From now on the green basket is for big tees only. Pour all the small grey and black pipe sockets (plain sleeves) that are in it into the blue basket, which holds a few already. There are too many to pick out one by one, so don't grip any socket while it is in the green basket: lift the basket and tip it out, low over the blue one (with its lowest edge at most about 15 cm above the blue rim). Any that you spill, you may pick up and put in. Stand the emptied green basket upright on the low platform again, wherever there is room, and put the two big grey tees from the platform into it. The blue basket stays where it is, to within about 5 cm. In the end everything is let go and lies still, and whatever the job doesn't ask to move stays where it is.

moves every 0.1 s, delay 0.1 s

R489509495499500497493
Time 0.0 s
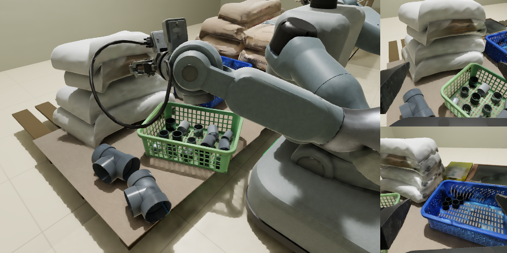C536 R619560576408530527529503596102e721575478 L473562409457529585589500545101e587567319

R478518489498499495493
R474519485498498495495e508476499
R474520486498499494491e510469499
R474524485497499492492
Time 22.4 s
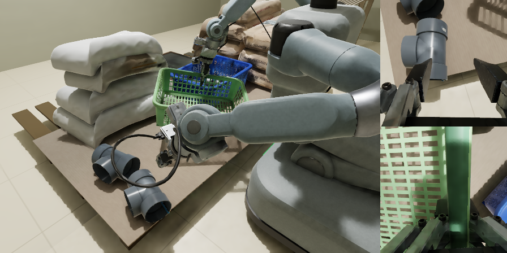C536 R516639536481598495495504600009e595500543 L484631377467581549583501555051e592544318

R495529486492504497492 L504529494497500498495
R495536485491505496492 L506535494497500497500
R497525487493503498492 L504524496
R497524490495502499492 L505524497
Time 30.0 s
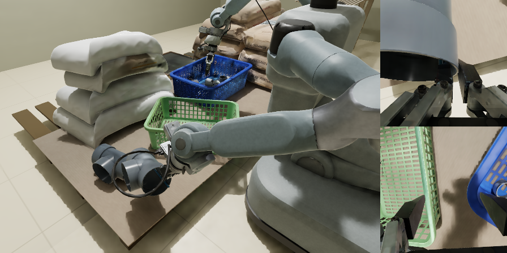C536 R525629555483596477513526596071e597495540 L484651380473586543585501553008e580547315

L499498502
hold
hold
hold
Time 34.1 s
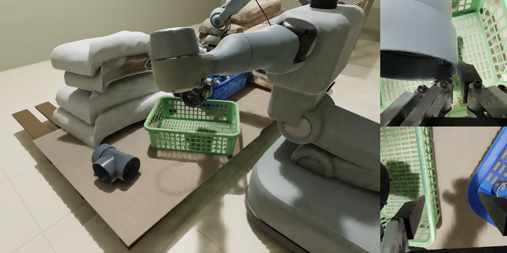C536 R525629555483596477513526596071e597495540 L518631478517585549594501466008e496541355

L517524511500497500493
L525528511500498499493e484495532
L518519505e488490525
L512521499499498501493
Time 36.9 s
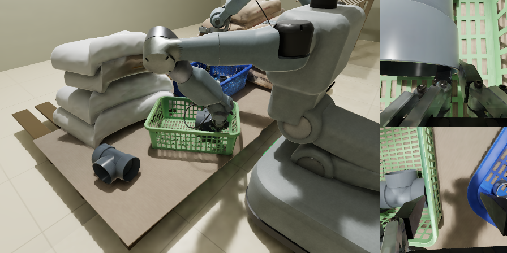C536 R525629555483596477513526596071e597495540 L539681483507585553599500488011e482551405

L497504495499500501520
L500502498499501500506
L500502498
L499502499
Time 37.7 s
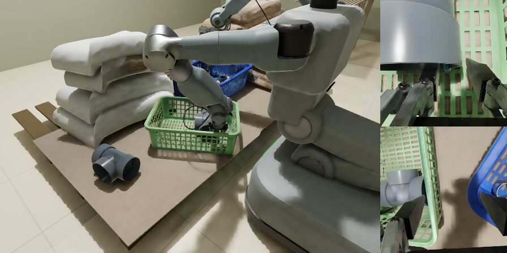C536 R525629555483596477513526596071e597495540 L538682481506586551599501487032e482549405

hold
L499482490
L497465480
L495453475
L493449474
L482450478
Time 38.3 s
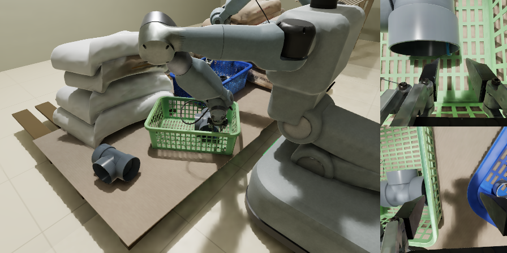C536 R525629555483596477513526596071e597495540 L535669473506586551599501487032e483539391

L472452483e526467423
L459458487501498501507e533479422
L454462490502496501507
L457473491502494501506
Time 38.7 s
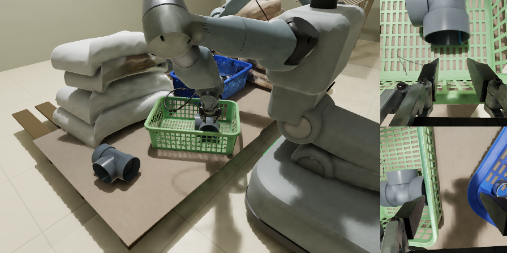C536 R525629555483596477513526596071e597495540 L523652464507586550599500487036e493527363

L460483490501493501500
L464488488501493501500
L475492493501495501500
L476496491500494500500e506484498
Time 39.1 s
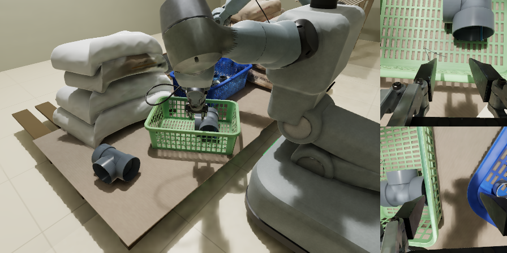C536 R525629555483596477513526596071e597495540 L509645460502586552600501496040e504527347

L471498486500491500500e506476502
L464499482500489501500
L476500487500493500500
L476500487500493501500
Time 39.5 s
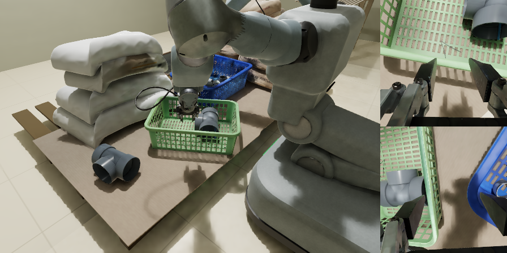C536 R525629555483596477513526596071e597495540 L498644454496586552600500507040e507520346

L471500485500490500500
L466500481499489500500
L476500487500493501500
L477501487500491501500
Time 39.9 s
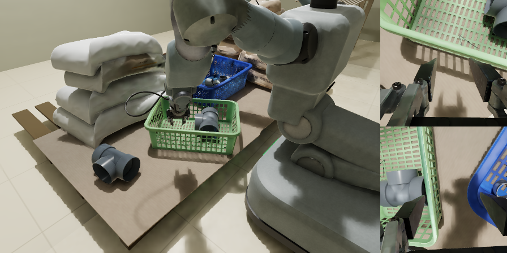C536 R525629555483596477513526596071e597495540 L488644448490586551598500520040e508516346

L472502484500488500500
L468502482500487501500
L468504481500485501500
L469505480500483500500
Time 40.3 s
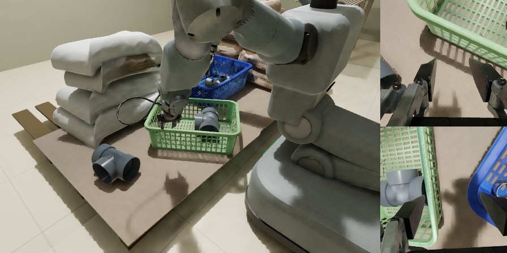C536 R525629555483596477513526596071e597495540 L477645442481586548593501536040e510514346

L479504486500488500500
L481505488500488500500
L478507485500483500500
L477509483500481501500
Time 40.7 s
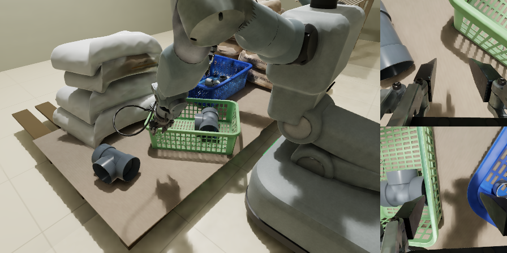C536 R525629555483596477513526596071e597495540 L467648435471586542583501555040e510516345

L480510485501481500500
L481515485501481500500
L479518486500482500500
L488512493500489500500
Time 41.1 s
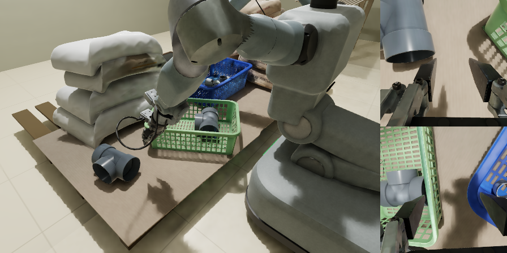C536 R525629555483596477513526596071e597495540 L458653428460586532565501576040e510524342

L490511498501494501500
L491514500501496500500
L492515499500496500500
L491510499500497501500
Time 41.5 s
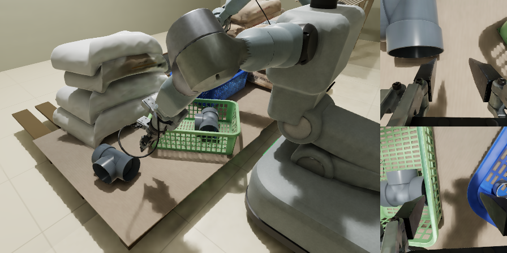C536 R525629555483596477513526596071e597495540 L455659426457586529557501582040e509534339

L494508500501498500500
L495507499
L496505500500498500500
L496504500
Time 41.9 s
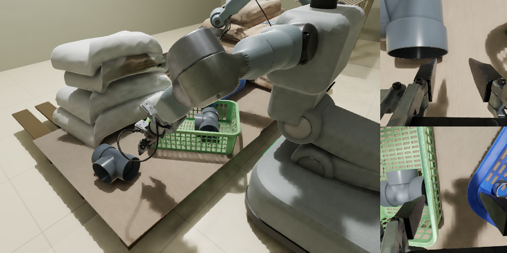C536 R525629555483596477513526596071e597495540 L453663425457586527555501584040e510540338

L496503502
L495503501501499501500
L496503501501498501500
L497502500
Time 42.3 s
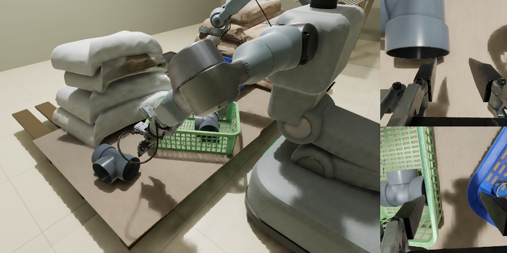C536 R525629555483596477513526596071e597495540 L452665425456586527553501585040e510544337

hold
L498499501
L499499501
L499499501
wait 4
L493512504500499500500
L487525507500498500500
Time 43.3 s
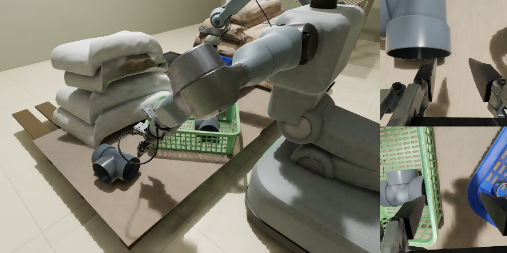C536 R525629555483596477513526596071e597495540 L451666426455585527553501585040e511548337

L484531508500497499496
L481530508
L486518505
L489518504
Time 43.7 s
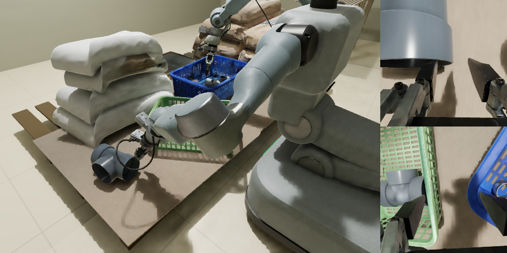C536 R525629555483596477513526596071e597495540 L445678429455586526551501586037e514569338

L487522506
L493517504500499500463
L497506499500499500463
L499500499500500500476
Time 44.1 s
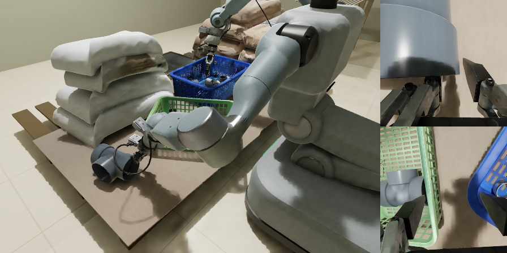C536 R525629555483596477513526596071e597495540 L442684431455586525550501587018e515577341

L501501500500500499490
L501501500500500499490
L501501499500500500490
L501487499
